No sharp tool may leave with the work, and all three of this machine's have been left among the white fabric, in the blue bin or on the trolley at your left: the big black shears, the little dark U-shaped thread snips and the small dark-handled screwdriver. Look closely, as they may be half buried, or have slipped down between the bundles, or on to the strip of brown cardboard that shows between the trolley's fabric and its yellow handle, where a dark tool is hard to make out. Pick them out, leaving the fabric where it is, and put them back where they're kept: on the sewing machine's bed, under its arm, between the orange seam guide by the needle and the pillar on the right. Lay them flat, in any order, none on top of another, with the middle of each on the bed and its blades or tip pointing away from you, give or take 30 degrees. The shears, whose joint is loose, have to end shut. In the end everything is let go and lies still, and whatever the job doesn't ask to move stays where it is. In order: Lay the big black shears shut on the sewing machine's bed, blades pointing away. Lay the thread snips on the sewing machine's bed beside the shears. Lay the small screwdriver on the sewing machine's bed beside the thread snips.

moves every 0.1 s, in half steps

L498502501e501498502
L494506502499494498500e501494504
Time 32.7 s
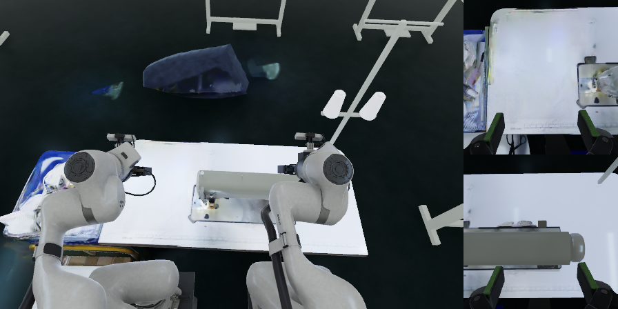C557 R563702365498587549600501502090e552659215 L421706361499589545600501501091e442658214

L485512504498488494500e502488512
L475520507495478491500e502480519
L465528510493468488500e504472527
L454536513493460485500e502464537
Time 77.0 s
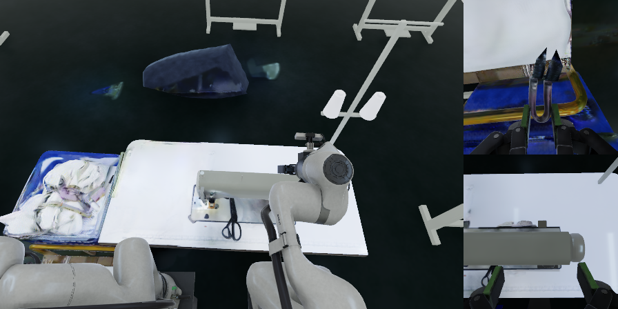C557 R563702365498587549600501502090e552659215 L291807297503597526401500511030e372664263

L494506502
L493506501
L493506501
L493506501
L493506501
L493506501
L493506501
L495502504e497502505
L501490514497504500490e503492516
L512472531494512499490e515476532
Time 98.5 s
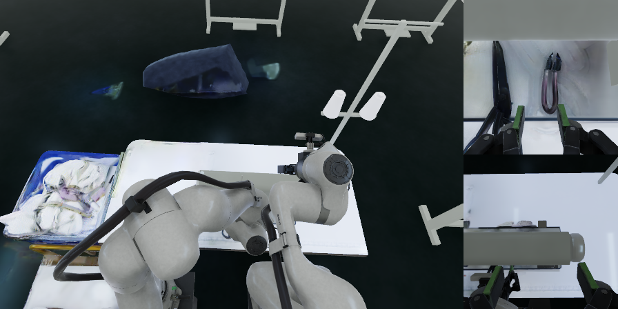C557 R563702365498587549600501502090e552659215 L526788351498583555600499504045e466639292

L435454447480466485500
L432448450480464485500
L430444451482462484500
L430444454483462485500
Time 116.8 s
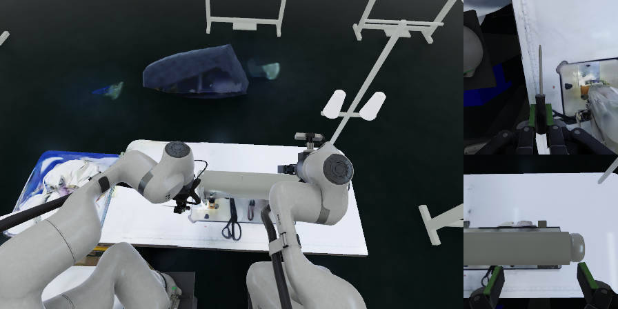C557 R563702365498587549600501502090e552659215 L463738338492599489515512598014e399645250

L559556376498548476490e366598487
L548544400498538478490e392584497
L535532428499528483490e418568499
L525520454499518486490e443550499
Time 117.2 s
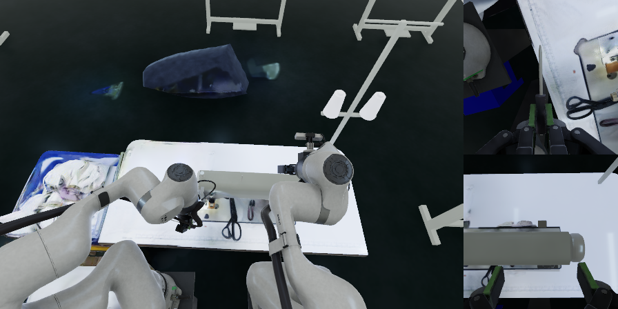C557 R563702365498587549600501502090e552659215 L468744325496599489532511594014e387653249

L517512473500512487490
L515508483500508490490
L513508484499506493490
L513508484499504493490
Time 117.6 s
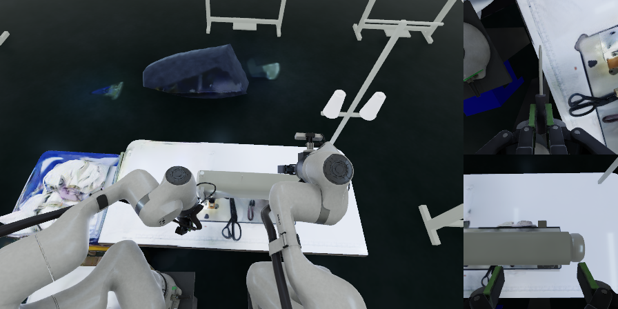C557 R563702365498587549600501502090e552659215 L468744324498599490534510593014e385656248

L513508484499504493490
L513508487498504494490
L508504491
L505502496
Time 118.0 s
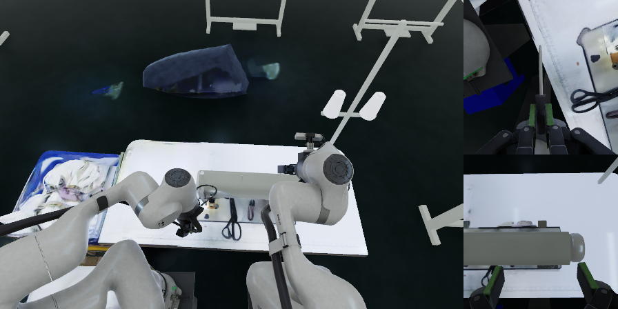C557 R563702365498587549600501502090e552659215 L470745322500599489537510593014e383657249

hold
hold
hold
hold
L525512506509510505490
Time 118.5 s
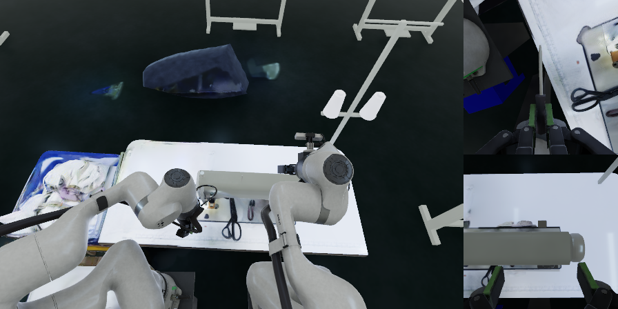C557 R563702365498587549600501502090e552659215 L470745322501599490537509592014e382657250

L551524513520522509490
L572536514526530513490
L581544515528532516490
L583550518528530519490
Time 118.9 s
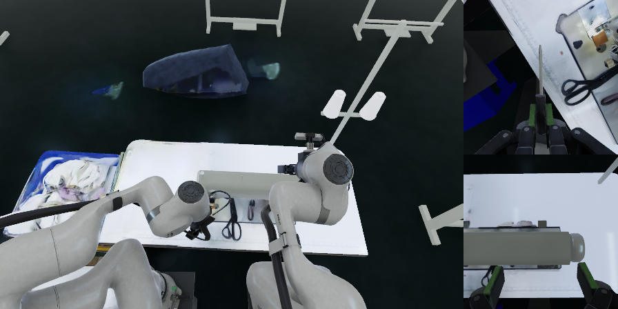C557 R563702365498587549600501502090e552659215 L481749324499600503551498586014e386652256

L582554522527530517490
L581556525524528517490
L578558527522528515490
L578558530521528514490e645422569
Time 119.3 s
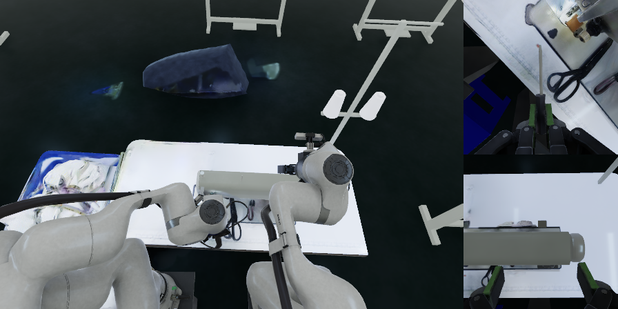C557 R563702365498587549600501502090e552659215 L493756327498598517565488575014e398642265

L580556536521528514490
L582554539520528512490
L585556542520528512490
L585558545518530513490
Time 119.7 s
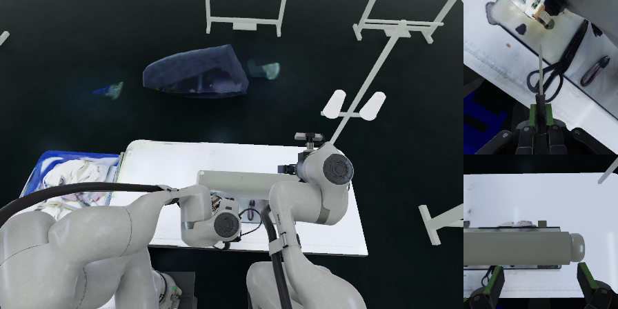C557 R563702365498587549600501502090e552659215 L505763331500596528578482561014e416635273

L586560546516532513490
L586564546516536513490
L584566548516538513490
L584568548515540516490
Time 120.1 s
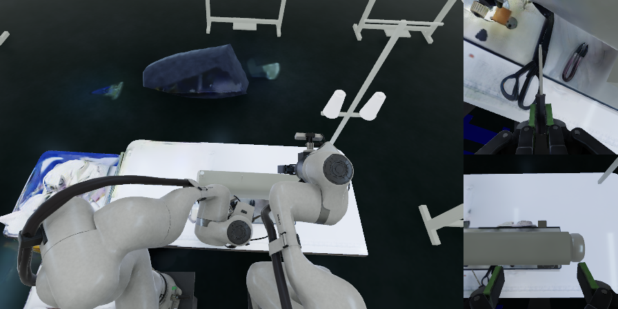C557 R563702365498587549600501502090e552659215 L516769336503593537589481540014e435632279

L583572549515540516490
L583574549517542517490
L582576547517542517490
L580576546515542519490
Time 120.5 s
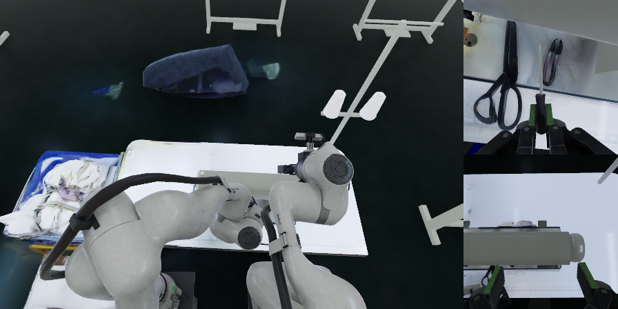C557 R563702365498587549600501502090e552659215 L527776342506589545598486515014e452634285

L581574543517542517490
L581570543518542519490
L581568540519542518490
L578570537520536515490
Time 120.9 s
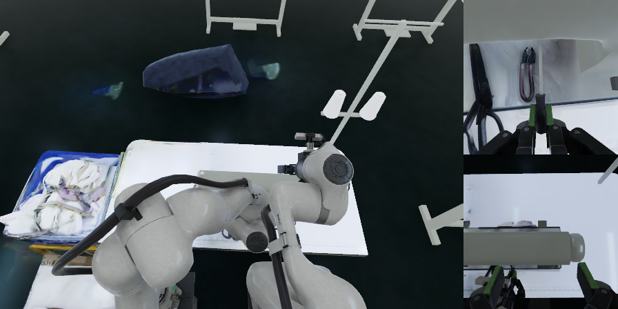C557 R563702365498587549600501502090e552659215 L537783348510585552599495490014e466639290

L574574535518532513490
L555574530512518508490
L538574526507508505490
L522564521
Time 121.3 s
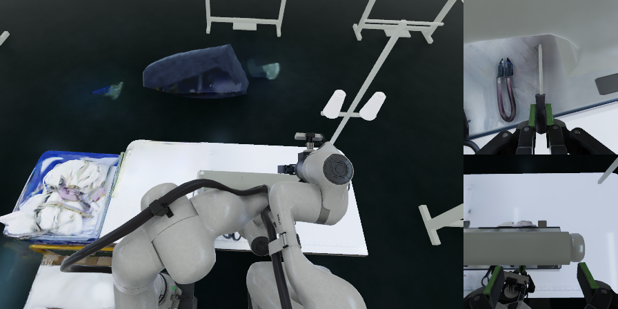C557 R563702365498587549600501502090e552659215 L544790352513582556597500478014e477645293

L514552514
L509538508
L508528504
L507520502
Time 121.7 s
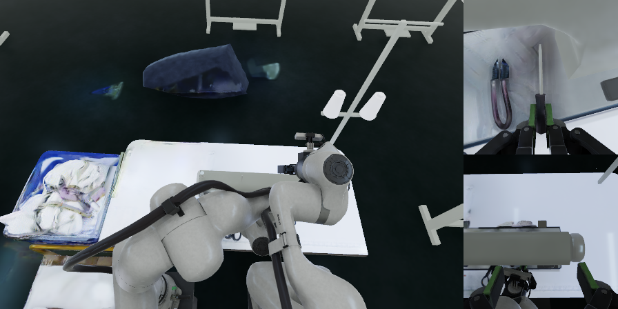C557 R563702365498587549600501502090e552659215 L545794353512582557597501477014e481647294

L506518501
L503518500499496498515
L503520500497496500515
L503518500497496500515
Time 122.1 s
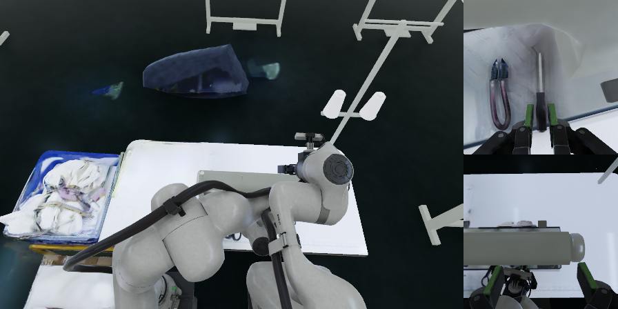C557 R563702365498587549600501502090e552659215 L545795353512582557598501478026e481648294

L503514500497498500507
L500510500
L500506500
hold
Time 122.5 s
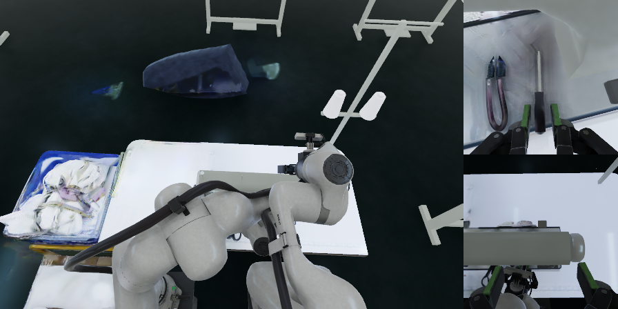C557 R563702365498587549600501502090e552659215 L545797353512582556598500479029e483649295

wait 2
L499496498
L499496498
L497486497
L497474497
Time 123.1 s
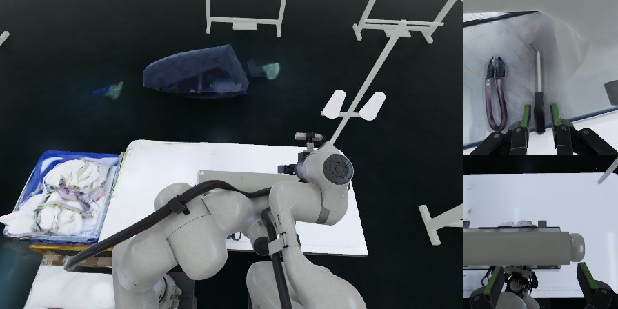C557 R563702365498587549600501502090e552659215 L546796353512582556598500479029e482649295

L490454490500498500500
L481436482498498501500
L455416467493496503518
L431402453488496504518
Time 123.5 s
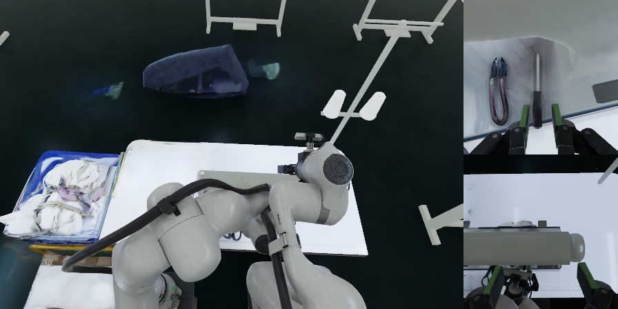C557 R563702365498587549600501502090e552659215 L545790351511583554598499481037e477645293

L413392442487494506528
L402388438484494505518
L417416451489496506510
L433444467497498505500
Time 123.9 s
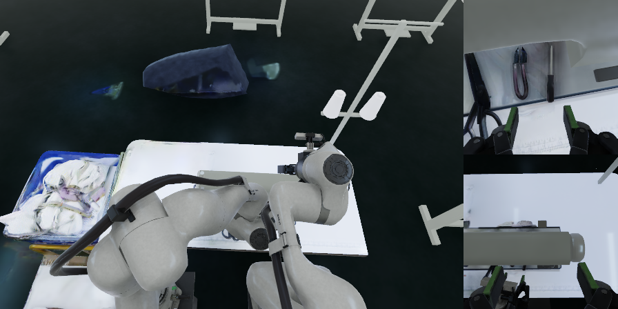C557 R563702365498587549600501502090e552659215 L538777345510587548599497484060e462637288

L451472478
L466490483501500507500
L473498488501500507500
L478498492501500507500
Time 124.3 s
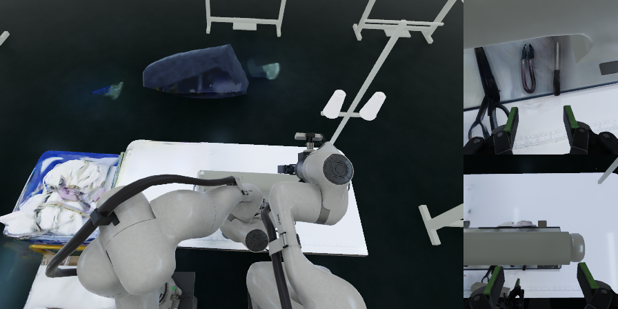C557 R563702365498587549600501502090e552659215 L534776344509588548599498485060e457635286

L483496495
L489492496
L494492499
L499494498
